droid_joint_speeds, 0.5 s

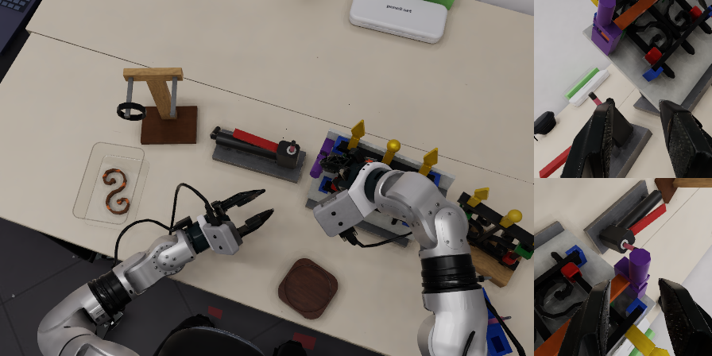R joints -98 -49 70 35 10 -40 59, 375 -36 201, 28 61 -74, 32 67 67, 36. L joints -14 43 -29 -12 -5 -12 -3, 321 57 114, 73 -68 4, -54 -62 -58, 34. Camera 75 -34 922, 34 12 -93, 32 -95 0

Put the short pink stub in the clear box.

[0.46, -0.83, -0.05, -0.30, 0.79, 0.26, 0.21, 0.55, -0.44, -0.55, 0.19, 0.61, -0.68, 0.38, 0.00, 0.63]
